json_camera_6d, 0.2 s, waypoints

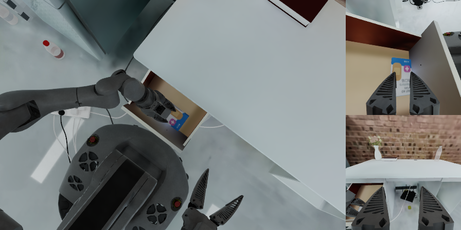R 156 216 830, 57 -69 44, 79 61 -7, 119. L -17 0 1161, 41 30 86, -60 80 1, 49. Camera 890, 0 -12 -99
{"right": {"position": [0.156, 0.216, 0.830], "rotation": [0.220, -0.382, -0.898, 0.790, 0.610, -0.066], "gripper": 0.119}, "left": {"position": [-0.017, 0.000, 1.161], "rotation": [0.689, 0.517, -0.508, -0.597, 0.802, 0.007], "gripper": 0.049}}

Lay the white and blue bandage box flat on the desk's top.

{"right": {"position": [0.156, 0.216, 0.830], "rotation": [0.220, -0.382, -0.898, 0.790, 0.610, -0.066], "gripper": 0.119}, "left": {"position": [-0.016, -0.003, 1.163], "rotation": [0.688, 0.508, -0.518, -0.591, 0.807, 0.006], "gripper": 0.049}}
